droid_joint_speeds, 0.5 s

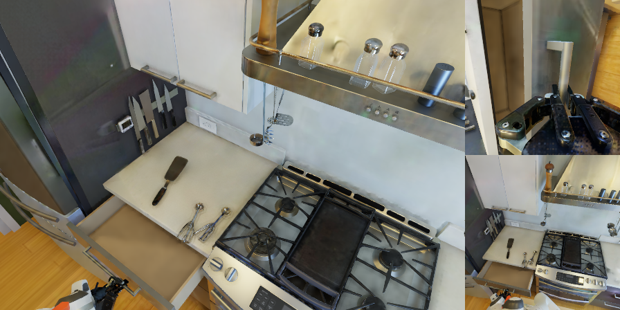R joints -32 -36 127 -139 -47 144 51, 132 449 -84, 80 0 -60, -60 -1 -80, 14. Camera -29 -202 1164, 59 40 -70, 57 -82 0

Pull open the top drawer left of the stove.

[-0.01, 0.01, 0.02, 0.00, -0.01, -0.01, 0.01, 1.00]
